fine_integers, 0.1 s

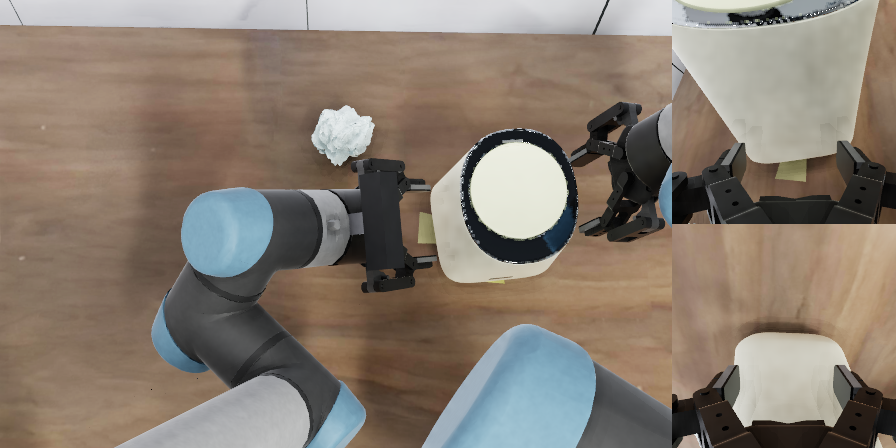R 393 -305 120, 9 40 -91, -100 3 -9, 69. L 383 -122 110, 22 -71 -67, -94 3 -34, 68. Camera -5 18 1087, 38 -5 -92, -12 -99 0
39287,-30461,11994,-19466,19634,3193,6919,38289,-12183,11037,16814,-20009,10704,6806

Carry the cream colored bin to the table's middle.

39283,-29824,11994,-19377,19750,3163,2789,38355,-12661,11018,16786,-20018,10714,6200
